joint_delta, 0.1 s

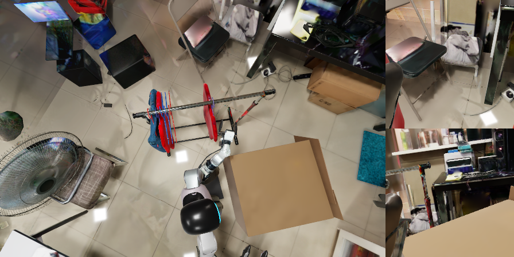R joints 9 -42 -32 19 59 9 91, 226 -270 226, 58 77 26, 81 -57 -14, 75. L joints -15 -1 28 -26 9 41 36, 273 378 172, 41 91 -10, 91 -41 0, 71. Camera 18 209 1222, 4 18 -98, 97 -23 0

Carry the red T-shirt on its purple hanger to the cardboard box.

R517478525507540475489500 L445514542563526476573498
